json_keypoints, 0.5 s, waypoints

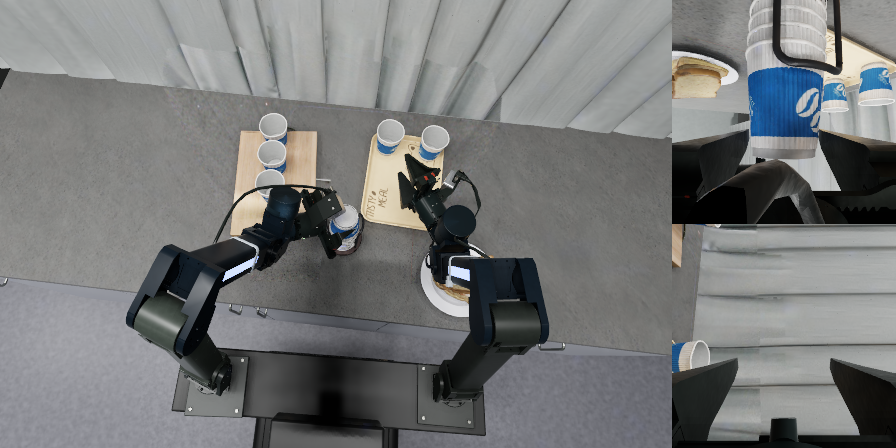R 456 -132 256, 87 50 0, 0 0 100, 83. L 356 -5 181, 38 -78 -50, 90 44 -1, 67. Camera 56 6 1002, 33 1 -94, 6 -100 1
{"right": {"points": [351.9, -191.5, 256.3, 455.9, -131.7, 204.9, 456.1, -132.0, 307.6]}, "left": {"points": [310.3, 88.8, 240.5, 394.8, 14.4, 180.4, 316.8, -24.1, 181.3]}}

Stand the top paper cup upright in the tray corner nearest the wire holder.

{"right": {"points": [351.9, -191.8, 256.3, 455.9, -132.1, 204.2, 456.1, -132.0, 307.9]}, "left": {"points": [311.4, 88.1, 239.9, 392.3, 13.2, 178.7, 323.5, -21.9, 179.4]}}
